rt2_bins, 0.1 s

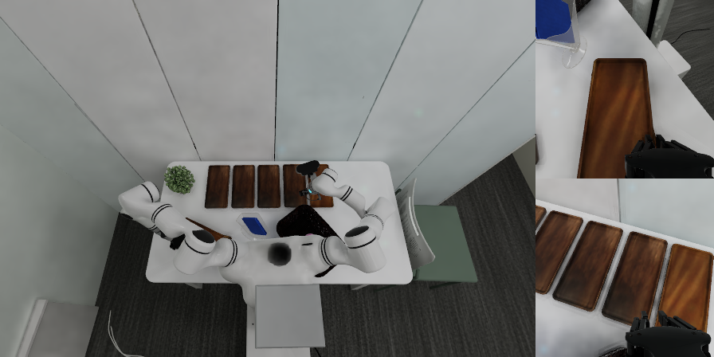R 360 -146 108, 29 11 -95, 33 -95 -1, 17. L 133 410 57, -19 -38 -90, -90 44 0, 6. Camera -186 23 1305, 46 1 -89, -1 -100 -2

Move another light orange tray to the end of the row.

0 121 134 137 127 130 143 183 129 128 146 128 128 128 255
